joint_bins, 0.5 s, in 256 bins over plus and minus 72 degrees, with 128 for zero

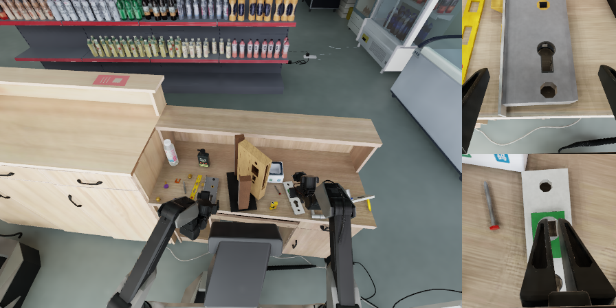R joints 1 139 -68 -34 5 -7, 522 -313 67, 71 10 -70, 15 -99 1, 8. L joints -29 150 -53 -73 24 -6, 455 131 50, 87 -6 -49, -9 -99 -4, 90. Camera -59 5 1013, 65 1 -76, 1 -100 0

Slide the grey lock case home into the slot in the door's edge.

128 128 128 128 128 128 19 127 130 128 127 131 128 219
